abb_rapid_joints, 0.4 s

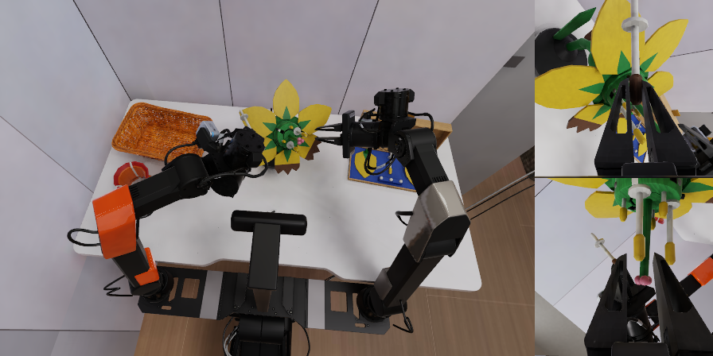R joints 14 103 -107 43 52 90, 346 -106 281, 25 88 -41, -66 -17 -74, 19. L joints -61 99 -105 37 47 -87, 313 61 305, 90 -14 -41, 29 -50 81, 9. Camera -106 -4 889, 46 2 -89, 8 -100 1
T_ROB_R: MoveAbsJ [14.2,102.7,-106.9,42.7,52.3,90.4], vmax, fine, tool0;
T_ROB_R: g_MoveTo 19.4;
T_ROB_L: MoveAbsJ [-60.8,98.6,-105.0,37.0,47.4,-86.5], vmax, fine, tool0;
T_ROB_L: g_MoveTo 9.1;

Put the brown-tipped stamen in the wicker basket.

T_ROB_R: MoveAbsJ [15.3,102.9,-106.7,42.1,51.5,91.5], vmax, fine, tool0;
T_ROB_R: g_MoveTo 20.2;
T_ROB_L: MoveAbsJ [-38.6,96.6,-105.5,51.9,26.6,-75.8], vmax, fine, tool0;
T_ROB_L: g_MoveTo 0.0;
